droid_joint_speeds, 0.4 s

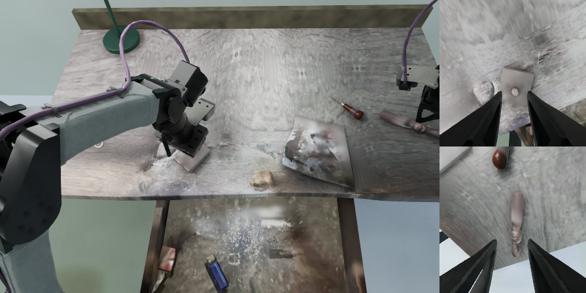R joints -8 139 128 -78 -5 -71, 471 -397 80, 2 8 -100, 90 -44 -1, 47. L joints -28 118 85 -45 -1 0, 383 149 49, 20 -9 -98, -46 -89 -1, 39. Camera 19 29 672, 50 7 -86, 5 -100 -5

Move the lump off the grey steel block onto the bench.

[0.00, 0.01, 0.01, 0.00, 0.00, 0.00, 0.46, 0.00, 0.00, 0.00, 0.00, 0.00, 0.00, 0.58]
